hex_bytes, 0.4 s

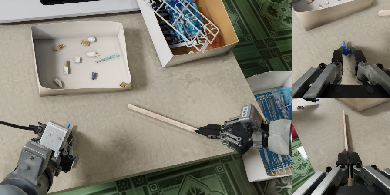R 314 840 459, -83 50 24, 28 0 96, 3. L 16 836 420, 28 54 79, 94 0 -33, 14. Camera 855, 19 83 53, 98 -22 0

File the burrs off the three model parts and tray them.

800800800800800800FFF8BEA739677B67DA835FFF
